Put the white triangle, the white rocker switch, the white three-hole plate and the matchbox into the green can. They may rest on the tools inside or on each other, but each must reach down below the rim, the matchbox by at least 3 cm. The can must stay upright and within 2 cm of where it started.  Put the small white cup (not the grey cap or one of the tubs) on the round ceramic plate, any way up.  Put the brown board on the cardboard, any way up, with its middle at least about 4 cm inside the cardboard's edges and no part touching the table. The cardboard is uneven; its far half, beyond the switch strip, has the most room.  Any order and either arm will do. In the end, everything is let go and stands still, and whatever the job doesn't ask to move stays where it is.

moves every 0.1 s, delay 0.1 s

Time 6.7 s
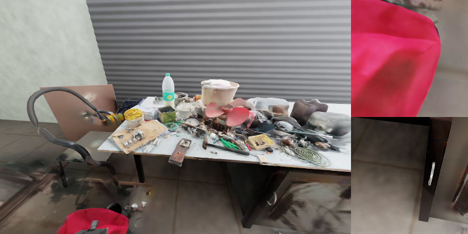C529 R648602279491550586599500511072e639602151 L398720323498581558600497506072e397648204 E500529

B519504520
B519504519
B519504519
B519504519
B519504519
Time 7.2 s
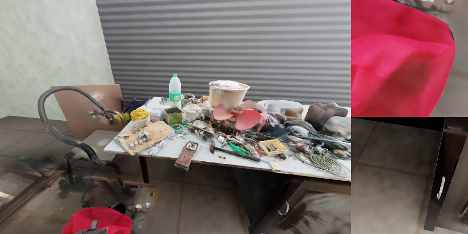C527 R647604277492550586600500510072e635603150 L396722324499581558600497505072e394650206 E500529

B519504519
B520504519
B520504519
B520504520
B519504520
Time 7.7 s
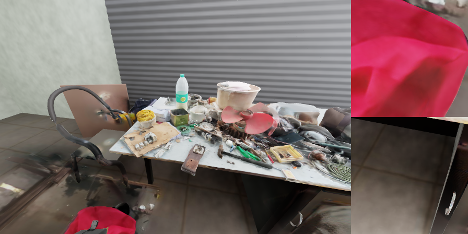C529 R644603278491550586599500510072e633602150 L393720323499581558600497506072e392649204 E500529

B519504519
B519504519
B519504519
B519504519
B519504519
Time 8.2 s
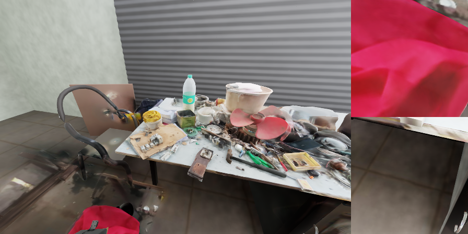C528 R647601281491550586599500511072e637601153 L396719325499581558600497506072e395648207 E500529

B519504519
B519504519
B520504519
B520504519
B520504519
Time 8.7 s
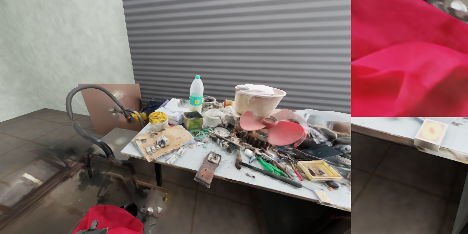C529 R647602276491550586599500510072e636602148 L396720321499581558600497506072e395649203 E500529

B520504519
B519503519
B519503520
B519503520
B519504519
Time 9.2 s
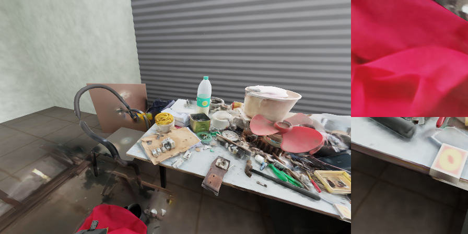C529 R644602278492550586600500509072e632602150 L394720325499581558600497505072e391649206 E500529

B519504519
B519504519
B519504519
B520504519
B520504519
